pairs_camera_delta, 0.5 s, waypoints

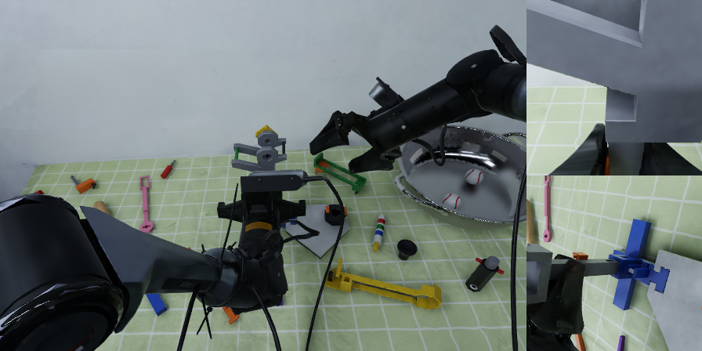R 128 -33 558, -67 39 63, 74 30 61, 100. L 1 17 594, 4 -52 85, 100 -3 -7, 16. Camera 547, -7 -71 -70

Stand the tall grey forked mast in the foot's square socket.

R: position x=+0 y=+0 z=+0 rotation rx=+0.3 ry=-0.6 rz=+0.0 grip=+1 | L: position x=+3 y=+16 z=+17 rotation rx=-1.4 ry=+0.6 rz=+0.8 grip=-16
